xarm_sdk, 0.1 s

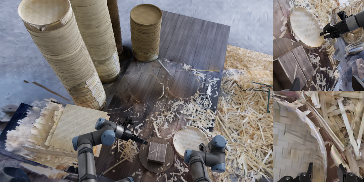R 485 -291 41, 0 0 -100, -57 -82 0, 44. L 378 114 222, 13 -85 -50, -33 -52 79, 88. Camera -38 14 1502, 50 18 -85, 35 -94 0
right.set_servo_cartesian([484.5, -290.7, 40.8, 179.9, 0.2, -34.9])
right.set_gripper_position(424)
left.set_servo_cartesian([378.2, 113.5, 222.2, 122.5, -20.3, -4.0])
left.set_gripper_position(850)

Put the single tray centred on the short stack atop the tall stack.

right.set_servo_cartesian([485.3, -290.7, 36.8, 179.9, 0.0, -34.9])
right.set_gripper_position(426)
left.set_servo_cartesian([378.1, 113.5, 222.1, 122.6, -20.4, -4.0])
